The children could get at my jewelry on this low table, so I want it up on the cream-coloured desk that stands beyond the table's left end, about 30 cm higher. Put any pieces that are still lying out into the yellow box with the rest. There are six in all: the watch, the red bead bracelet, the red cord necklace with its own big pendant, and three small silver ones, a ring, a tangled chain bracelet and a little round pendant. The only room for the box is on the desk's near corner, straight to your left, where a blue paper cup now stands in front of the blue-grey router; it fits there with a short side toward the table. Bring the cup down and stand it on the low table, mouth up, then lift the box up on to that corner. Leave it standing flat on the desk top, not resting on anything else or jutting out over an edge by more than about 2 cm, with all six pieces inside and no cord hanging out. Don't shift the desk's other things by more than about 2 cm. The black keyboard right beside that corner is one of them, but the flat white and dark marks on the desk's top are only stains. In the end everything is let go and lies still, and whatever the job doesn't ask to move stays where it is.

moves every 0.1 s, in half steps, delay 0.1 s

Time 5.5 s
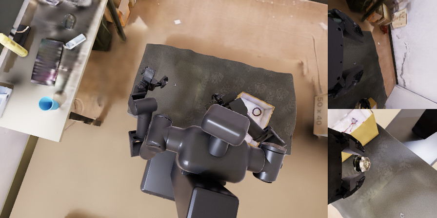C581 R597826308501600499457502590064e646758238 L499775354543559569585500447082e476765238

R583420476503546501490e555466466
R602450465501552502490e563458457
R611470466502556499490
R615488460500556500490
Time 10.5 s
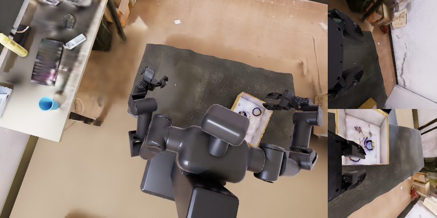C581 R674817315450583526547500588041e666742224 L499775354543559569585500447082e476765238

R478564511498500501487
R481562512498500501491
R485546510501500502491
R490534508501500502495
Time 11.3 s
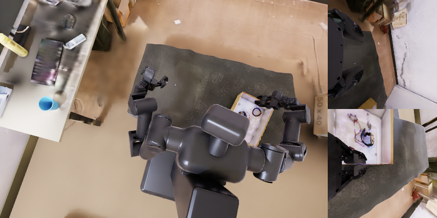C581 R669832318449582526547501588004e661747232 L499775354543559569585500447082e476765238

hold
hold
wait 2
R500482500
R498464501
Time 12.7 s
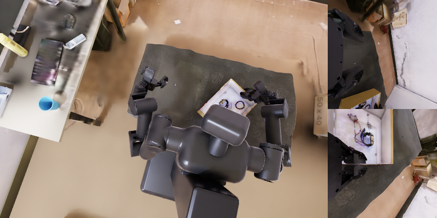C581 R637822332463583541574500567004e647758225 L499775354543559569585500447082e476765238

R383504552501528504497
R396520547503524503497
R437538526501514502497
R466544511
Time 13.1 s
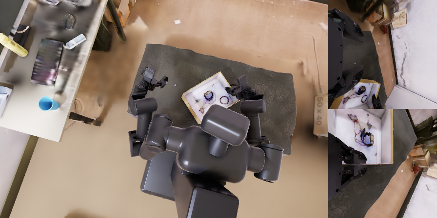C581 R616826341471583548586501551004e631766231 L499775354543559569585500447082e476765238

R498534505
R496520501
R498508501e513496499
Re513496501
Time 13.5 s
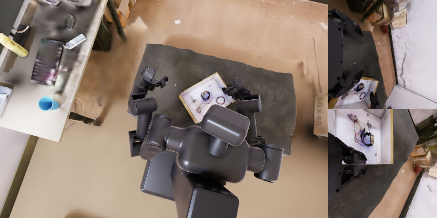C581 R614832342471583548586501551004e627767232 L499775354543559569585500447082e476765238

hold
hold
hold
R501498502500500500531 L479496495506492500500
R501498502500500500531 L455492489512484498500
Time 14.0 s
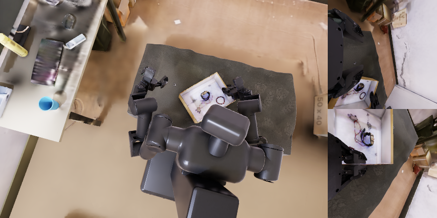C581 R614832342470582548586501551006e629767232 L499775354542558570585501448082e477764236

R501498502500500500525 L413488476519468495500
R500500500500500500511 L384480466528456494500e497430353
R504478494 L368482448526452494500
R508458486e531490490 L363484439528452494500e441352341
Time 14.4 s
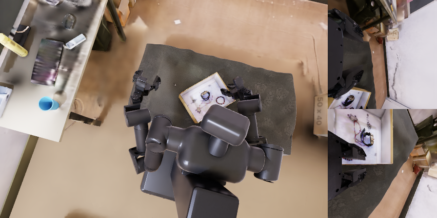C581 R614831342470582548586501551033e630766232 L482769351526541587595504470082e481756216

R516420475e545486483 L367492427524452495500e454350376
R523390465 L379492425524454495500
R545392455504498499500 L391492422523456493500
R568408444 L392488421523454493500e488424464
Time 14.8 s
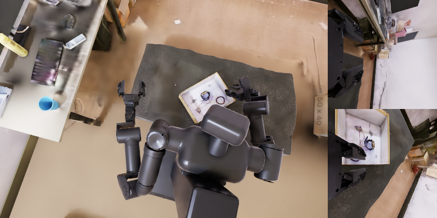C581 R618814336470583548586502551034e638763228 L455763338494519598600503506082e474731193

R589438431499498498500 L397488417509450495500e484420470
R599456429502496499500 L406488416496446495500
R609466426502496499500 L411474414494446496500
R610466423499498498500 L412472410496446495500e489428483
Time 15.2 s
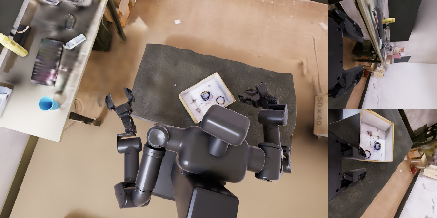C581 R635802322468582547584502554034e650756215 L432758321457514589590499544082e473717187

R612466424499498498500 L416472406494446496500e485430489
R610466425501498497500 L423474407494448496500
R614468424499498498500 L425470405494448496500
R613466422499498498500 L422468399497448497500e489448498
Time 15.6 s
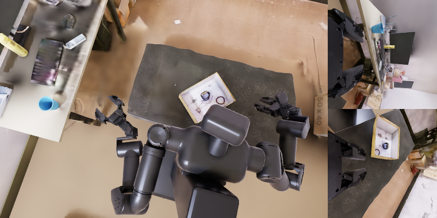C581 R656794307466582546582501558034e654748199 L414753301425519563564498577082e472705184

R604470430 L433470410497456499500e485452501
R591474437499500498500 L444476423495462498500
R563482457 L463480448497474499500
R543490473 L477484468500486500500
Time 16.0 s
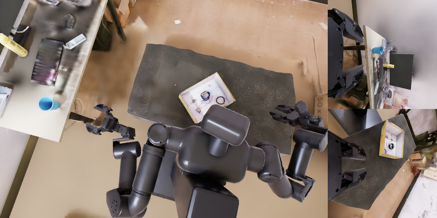C581 R674788294466582545580501559034e655742191 L401748283409522536537499593082e470697184

R518496486 L487492484500492500500e476474509
R509500495 L495496493e474476510
L503504501
hold
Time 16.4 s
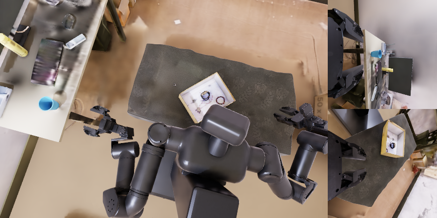C581 R678787292466582545581501559034e656741190 L399746280408522532532499595082e468694185

hold
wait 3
L482504505499502498500
L466510511499504496500
L435514521497506497500e436472533
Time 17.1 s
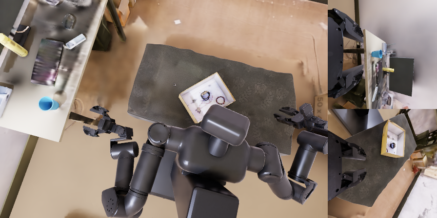C581 R678788291466582545581501559034e656741190 L396748280408523532533499594082e466693186

L412520528496508495500e421468545
L402522529496508495500
L399520528498508494500
L410518528499508496500
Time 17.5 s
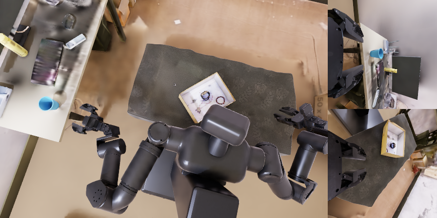C581 R678788291466582545581501559034e656741190 L379753285411529537538499592082e454689193

L421514522497506497500
L446510516
L466504513
L486504508
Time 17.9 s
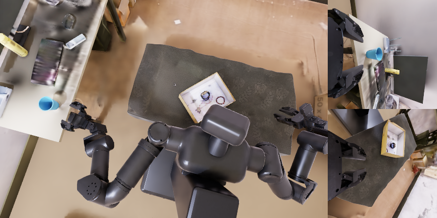C581 R678788291466582545581501559034e656741190 L365756289413531539541500591082e448689198

L496500506
hold
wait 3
L479508512
L457516521
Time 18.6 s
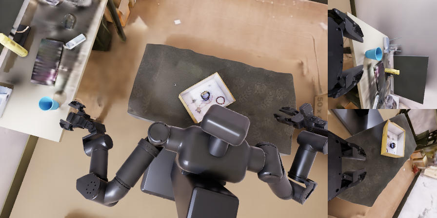C581 R678788291466582545581501559034e656741190 L363757290413531539541500591082e446691200

L437522531
L428524536
L430524536
L435522532e475542535
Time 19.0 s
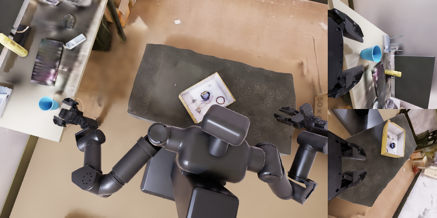C581 R678788291466582545581501559034e656741190 L350761296414531539541500591082e440696207

L453518522e485534523
L470510516
L487504509501502497495
L496502501499500498495
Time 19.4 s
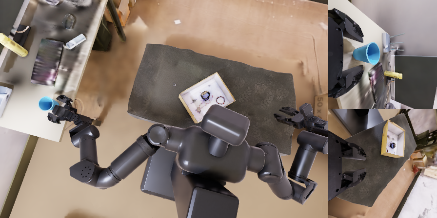C581 R678788291466582545581501559034e656741190 L342765301414531540542500591082e436702212

L499498498500500500495
L501500497500500500492
L499500498500500500492
L499500498498500501492
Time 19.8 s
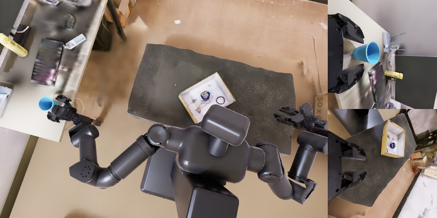C581 R678788291466582545581501559034e656741190 L342765301414532540542499591075e436702212

L499500498498500501492
L499500498500500500492
L500500500500500500492
L500500500500500500492
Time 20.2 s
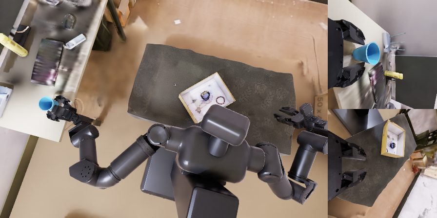C581 R678788291466582545581501559034e656741190 L342765301414532540542500591066e436702212

L500500500500500500492
L500500500500500500492
L500500500500500500495
L500500500500500500495
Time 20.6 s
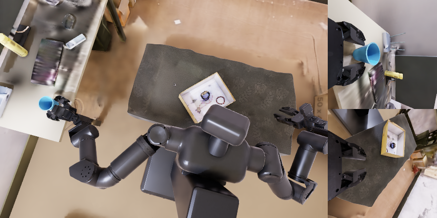C581 R678788291466582545581501559034e656741190 L342765301414532540542500591063e436702212

L500500500500500500506
hold
hold
hold
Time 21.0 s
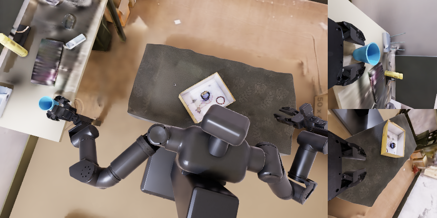C581 R678788291466582545581501559034e656741190 L342765301414532540542500591063e436701212

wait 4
L506486498
L511470496
L554472473
L595482452
L617498446
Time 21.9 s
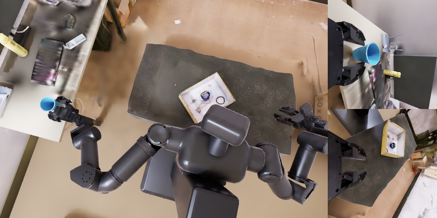C581 R678788291466582545581501559034e656741190 L349760297414531540542500591063e440698207

L621506451e568498433
L624528471499516498500e568504442
L623544491501532497500
L616562511499542498500
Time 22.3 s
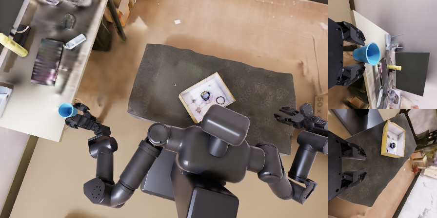C581 R678788291466582545581501559034e656741190 L374762291418531547550500587063e452696195

L607574523499548498500
L603582529499550498500e490516508
L601582528499548498500e479522517
L605584532497550499500
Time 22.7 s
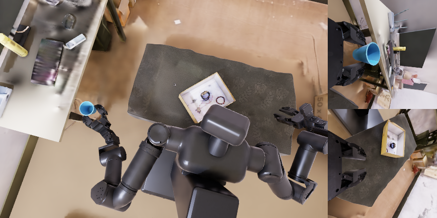C581 R678788291466582545581501559034e656741190 L397776296440531574577500563063e455699192

L603580533499546498500
L603578533499544498500
L605576534499542498500
L605576532502542499500
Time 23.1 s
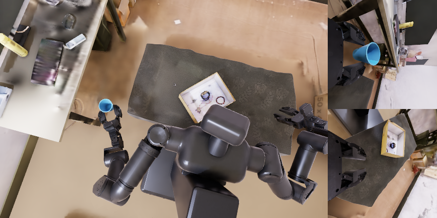C581 R678788291466582545581501559034e656741190 L419792303468532589594500533063e452708196

L607574534502542499500
L605576532499540498500
L607572534501540497500
L605572532502538499500
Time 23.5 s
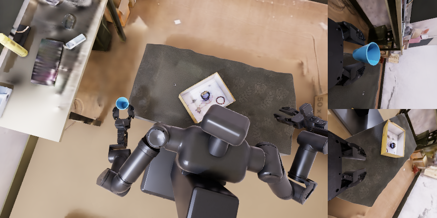C581 R678788291466582545581501559034e656741190 L441808309497532595600500503063e451722202

L605574534500538500500
L586582529502532499500
L567588523502526499500e538592548
L538582515500512500500e546582540
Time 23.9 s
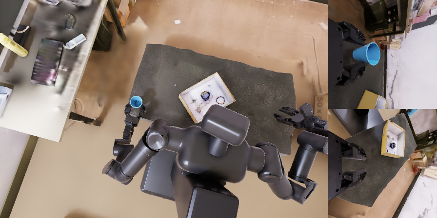C581 R678788291466582545581501559034e656741190 L460824314522532592597500477063e453737211

L513568512
L505548507
L504530505
L504512505
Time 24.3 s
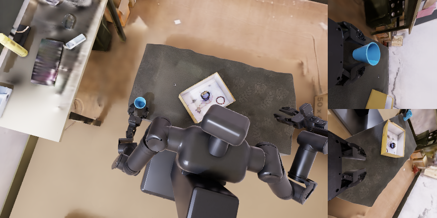C581 R678788291466582545581501559034e656741190 L463837316524532592597500475063e460749217

L503504503
hold
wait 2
L502504499
L502508499
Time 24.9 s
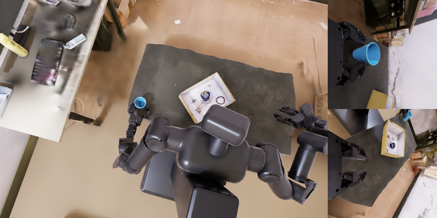C581 R678788291466582545581501559034e656741190 L463838316524532592597500474063e461750219

L500510500
L501508502
L501508502
L500508500
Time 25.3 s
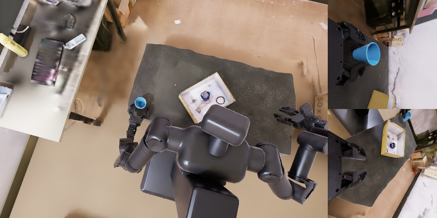C581 R678788291466582545581501559034e656741190 L463840316524532592597500474063e462752220

L500510500
L500510500
L501508502e496508517
L499508503e496506517
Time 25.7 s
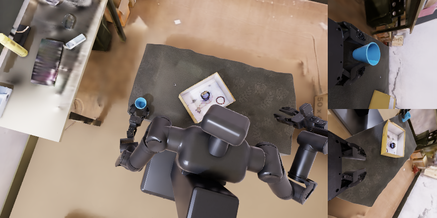C581 R678788291466582545581501559034e656741190 L463842316524532592597500475063e464753222

L499510503
L500500500
L500500500500500500500
hold
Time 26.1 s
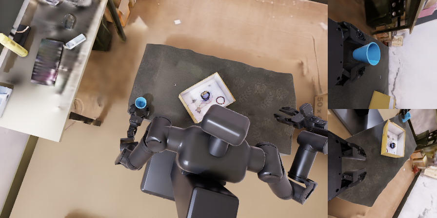C581 R678788291466582545581501559034e656741190 L464842316524531592597500474063e463754223

hold
hold
hold
L500500500500500500519
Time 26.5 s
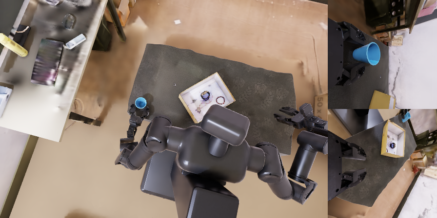C581 R678788291466582545581501559034e656741190 L463842316525531592597500474063e463754224

L500500500500500500519
L500500500500500500516
L500500500500500500508
hold
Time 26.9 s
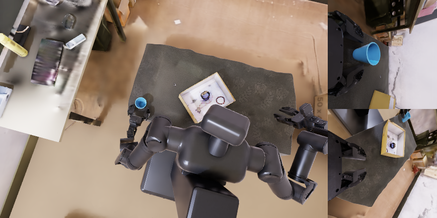C581 R678788291466582545581501559034e656741190 L463842316525531592597500474081e463754223

hold
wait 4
L495488481493500503500
L489476461484500504500
L482454421469504508500
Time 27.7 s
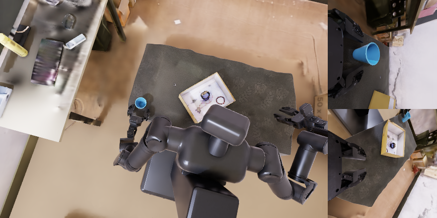C581 R678788291466582545581501559034e656741190 L463841315523534591597500475082e459748220

L479436395458506512500
L536446415457504510500
L595466451459498510500e465392471
L632474486466496507500e490450485
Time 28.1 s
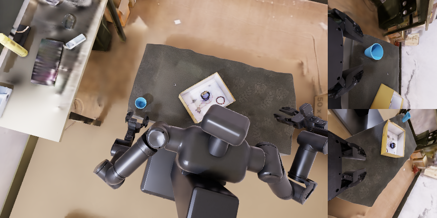C581 R678788291466582545581501559034e656741190 L466832299519561577597500476082e444722209

L631480501472492506500
L636486525472494504500
L636488542469494503500
L607484561479520508491
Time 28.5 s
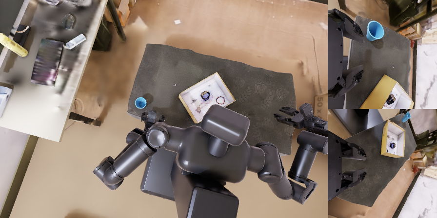C581 R678788291466582545581501559034e656741190 L491831298510580560598501482082e443722212

L579488566489548511491e479570600
L546494570493558516487e471554620
L541494574493558516491
L532496584493560516489
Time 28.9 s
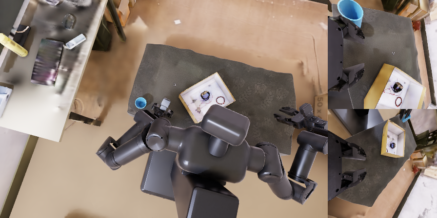C581 R678788291466582545581501559034e656741190 L506831309519588544587506451072e440736232

L528498588491562516493
L521498593494560517490
L523498592494560517492
L519500589492560518489
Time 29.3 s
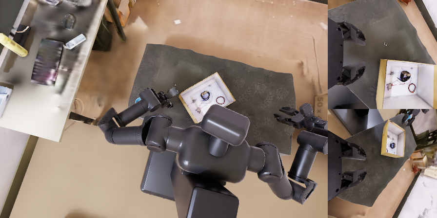C581 R678788291466582545581501559034e656741190 L512832323526593526556507418061e438739265

L520500591494560517492
L516504586494560517490
L517506577494560517493
L517514573494556517491
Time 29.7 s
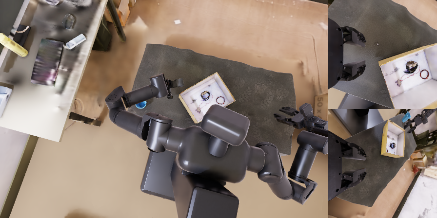C581 R678788291466582545581501559034e656741190 L516834338522597507514504401051e446736290

L518520570495552515493
L515536567499528509495
L514548563501506504500
L507542536
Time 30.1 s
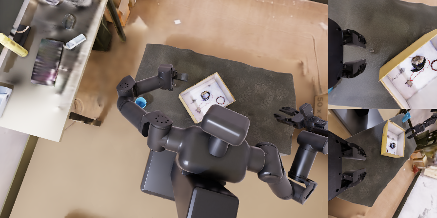C581 R678788291466582545581501559034e656741190 L520840351515599499486501401043e457735303

L503528518
L501514508
L501504504
hold
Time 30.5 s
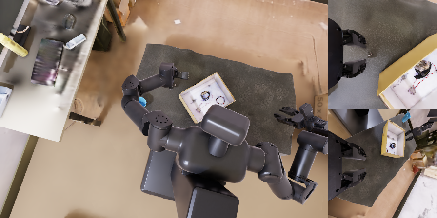C581 R678788291466582545581501559034e656741190 L521845355514599498486500401043e462738305

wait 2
L503502501
L506506500
L508506499
L507508497
